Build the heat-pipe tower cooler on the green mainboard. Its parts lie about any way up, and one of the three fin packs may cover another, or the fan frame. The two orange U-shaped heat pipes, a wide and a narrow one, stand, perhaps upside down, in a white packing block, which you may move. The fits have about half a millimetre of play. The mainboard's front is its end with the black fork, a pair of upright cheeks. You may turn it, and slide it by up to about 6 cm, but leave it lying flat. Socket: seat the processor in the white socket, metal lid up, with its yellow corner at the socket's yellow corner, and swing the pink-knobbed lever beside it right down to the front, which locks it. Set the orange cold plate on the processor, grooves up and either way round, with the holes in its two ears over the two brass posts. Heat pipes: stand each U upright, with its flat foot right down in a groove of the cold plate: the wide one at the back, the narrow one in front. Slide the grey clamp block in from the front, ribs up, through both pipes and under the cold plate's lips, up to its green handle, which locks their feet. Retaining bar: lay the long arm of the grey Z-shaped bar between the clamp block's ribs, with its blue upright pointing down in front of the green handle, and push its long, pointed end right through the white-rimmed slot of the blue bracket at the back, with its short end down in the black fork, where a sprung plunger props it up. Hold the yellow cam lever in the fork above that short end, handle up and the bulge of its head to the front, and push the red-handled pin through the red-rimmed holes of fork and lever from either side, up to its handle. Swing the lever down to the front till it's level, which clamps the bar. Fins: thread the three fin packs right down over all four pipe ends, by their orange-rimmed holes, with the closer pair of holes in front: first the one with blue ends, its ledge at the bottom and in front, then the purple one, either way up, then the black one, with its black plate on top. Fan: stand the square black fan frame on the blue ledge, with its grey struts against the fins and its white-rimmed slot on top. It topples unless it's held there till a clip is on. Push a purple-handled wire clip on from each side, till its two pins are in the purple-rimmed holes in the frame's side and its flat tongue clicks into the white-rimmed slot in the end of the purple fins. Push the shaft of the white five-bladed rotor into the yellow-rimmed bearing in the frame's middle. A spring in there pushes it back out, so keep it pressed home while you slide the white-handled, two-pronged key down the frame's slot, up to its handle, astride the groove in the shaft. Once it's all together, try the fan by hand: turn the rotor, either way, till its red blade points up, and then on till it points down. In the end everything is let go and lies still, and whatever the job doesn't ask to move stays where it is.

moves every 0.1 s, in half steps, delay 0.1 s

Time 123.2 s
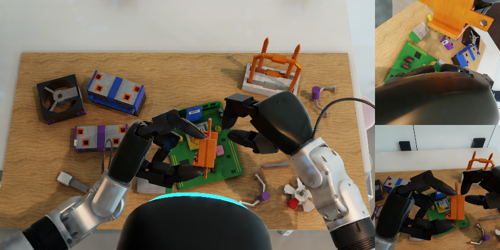C568 R513677323427568504450442565007e561667260 L501658308599495489505441581039e434665265

R491566517513502456500
R494574515513504456500
R497552510509502470500
R499544508508502475500
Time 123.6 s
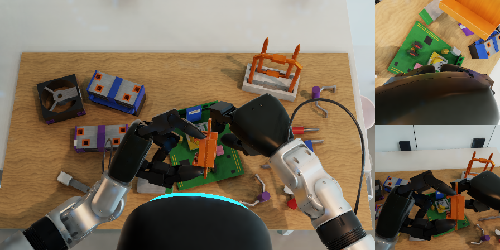C568 R511689325448585509436454561007e559668263 L501658308599495489505441581039e434665265

R499540508508502481500
R499542508508502481500
R499534508508502484500
R499526508507502487500
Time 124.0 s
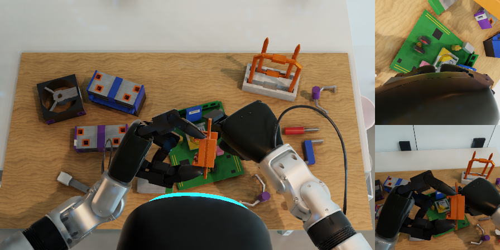C568 R511697326457589512431459560007e558669264 L501658308599495489505441581039e434665265

R499520506507502489500
R499516506505500493500
R499514506
R499516506
